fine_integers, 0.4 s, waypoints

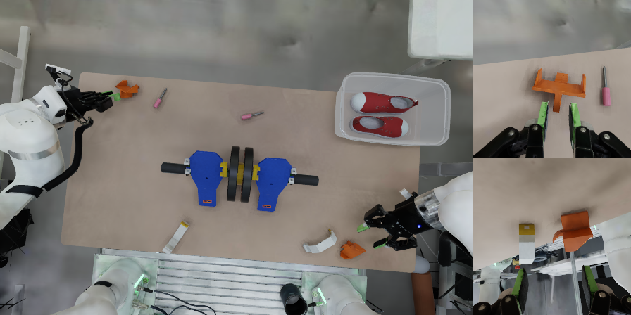R 277 -397 98, -57 46 -68, -66 -75 4, 61. L 654 429 60, 50 -52 -69, -31 -85 42, 23. Camera 448 11 819, 5 0 -100, 8 -100 0
27731,-39723,9829,-24982,9618,11125,6081,65378,42851,5976,24868,-2328,8047,2321

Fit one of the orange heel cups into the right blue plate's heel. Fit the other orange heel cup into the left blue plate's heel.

25264,-41821,7817,-27103,7399,9651,6034,64533,43333,4985,23429,-2963,9618,2290
